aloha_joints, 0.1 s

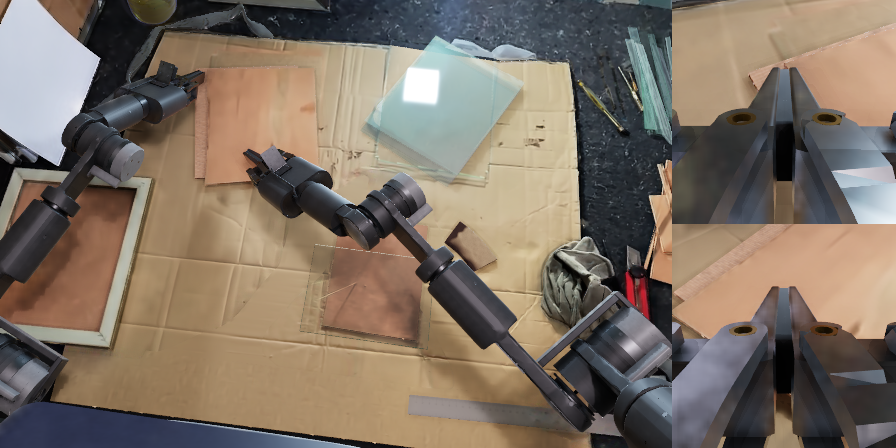R joints -54 98 40 -65 19 37 2, 598 176 53, 58 62 -53, 74 -67 3, 0. L joints -109 -85 115 -81 -2 42 -13, 771 319 27, 79 -21 -57, -25 -97 0, 0. Camera 49 -49 975, 43 6 -90, 14 -99 0
[-1.908, -1.477, 1.999, -1.412, -0.039, 0.730, -0.220, 0.00, -0.943, 1.711, 0.696, -1.134, 0.339, 0.644, 0.028, 0.00]

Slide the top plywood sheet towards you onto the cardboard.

[-1.908, -1.477, 1.999, -1.412, -0.039, 0.730, -0.220, 0.00, -0.922, 1.774, 0.837, -0.949, 0.388, 0.558, -0.116, 0.00]
